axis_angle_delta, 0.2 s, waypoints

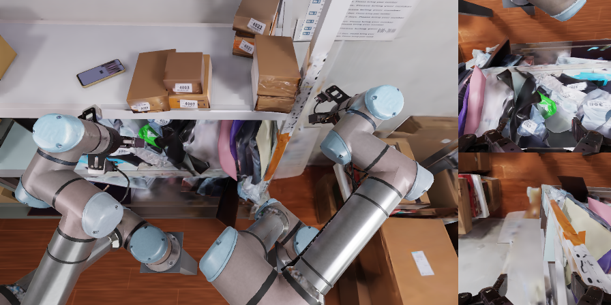R 373 -328 532, 50 0 -86, -4 100 -3, 88. L 273 337 530, 47 -4 -88, 6 100 -1, 88. Camera -132 23 1186, 49 -2 -87, 0 -100 2

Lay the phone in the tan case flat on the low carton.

left position: 5.3 3.8 3.3; rotation: -0.10 -0.26 -0.96 7.6
